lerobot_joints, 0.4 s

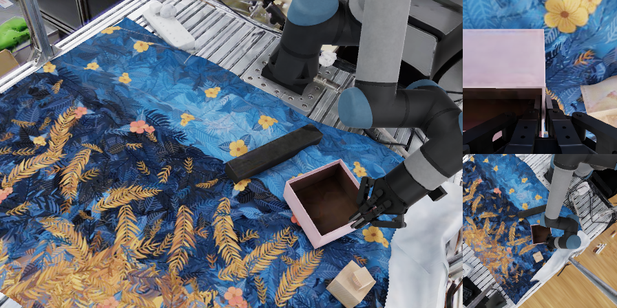R joints -143 -68 122 -153 -118 -111, 406 335 86, 40 -28 -87, 56 83 -1, 3. Camera 913 215 776, -57 -22 -79, -51 85 13
{"j1.pos": -142.5, "j2.pos": -68.5, "j3.pos": 121.8, "j4.pos": -153.3, "j5.pos": -117.9, "j6.pos": -110.7, "grip.pos": 4}

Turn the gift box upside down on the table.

{"j1.pos": -146.3, "j2.pos": -71.7, "j3.pos": 120.1, "j4.pos": -146.7, "j5.pos": -109.9, "j6.pos": -113.5, "grip.pos": 0}
